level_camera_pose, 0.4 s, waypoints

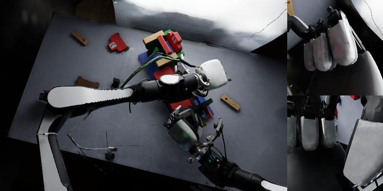R 155 830 144, 2 87 49, 87 24 -44, 44, tips 43 108 72, 47 38 78, 26 78 11, 41 75 -2, 54 74 -18. L 221 838 241, 26 88 -41, 90 -7 43, 12, tips 40 -90 73, 39 -51 75, 23 -72 15, 36 -75 1, 52 -72 -12. Camera 985, 0 97 24, 100 0 0
R539708286502587549587524456044t500500500i500500500m500500500r500500500l500500500 L555710310526588459590493543012t500500500i500500500m500500500r500500500l500500500

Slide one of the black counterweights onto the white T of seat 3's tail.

R537713286500587549586525456050t500499500 L556710311527587460590492543000
